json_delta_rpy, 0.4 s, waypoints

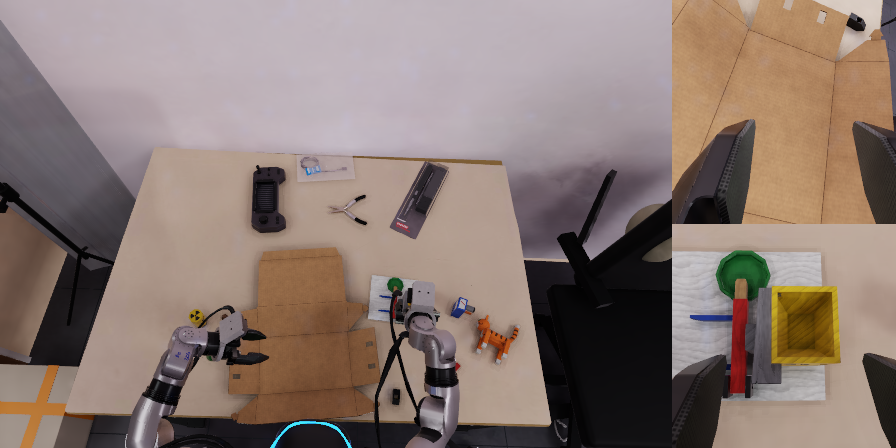R 405 -216 86, 64 -3 -77, -6 -100 -1, 65. L 271 136 146, 10 -86 -51, -91 -28 30, 48. Camera 67 -23 1098, 48 1 -87, 5 -100 2

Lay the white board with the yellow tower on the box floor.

{"right": {"position": {"x": 27.6, "y": -2.2, "z": -27.3}, "rotation": {"roll": -0.8, "pitch": 0.4, "yaw": 0.0}}, "left": {"position": {"x": 0.2, "y": 0.1, "z": 0.0}, "grip": 0.61}}
